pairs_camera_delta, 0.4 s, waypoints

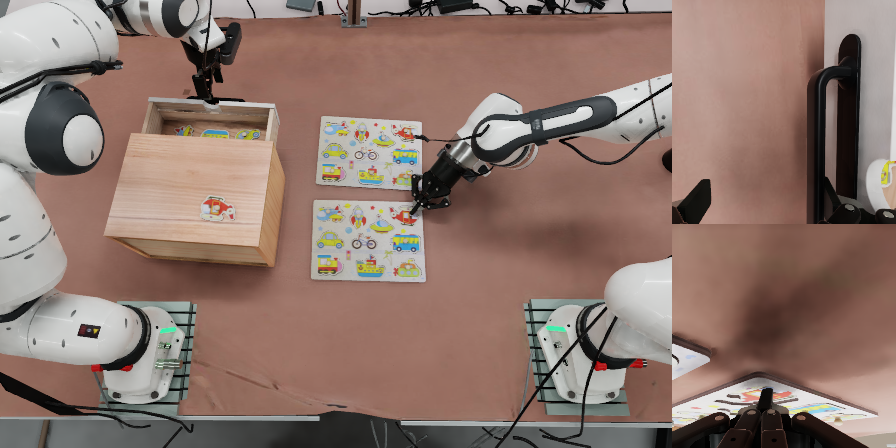R 211 -36 1087, -53 72 45, 70 67 -24, 0. L -322 -349 1078, 2 54 84, -8 84 -53, 89. Camera 1041, -2 -31 -95

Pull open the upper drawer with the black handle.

R: position x=-8 y=+2 z=+20 rotation rx=+0.1 ry=-0.2 rz=+0.4 | L: position x=+4 y=-62 z=+18 rotation rx=+3.5 ry=-0.9 rz=+0.2 grip=-1
